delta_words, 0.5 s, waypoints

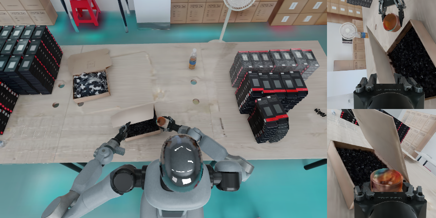R -40 1334 628, -80 31 52, 35 -46 82, 72. L -248 1230 550, 37 40 84, -12 91 -39, 43. Camera 1437, -1 88 48, 100 1 0

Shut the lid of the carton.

R right 57 down 26 near 36 tipnear 18 tipleft 10 close 14 L right 14 down 72 near 41 tipaway 2 ccw 6 close 1
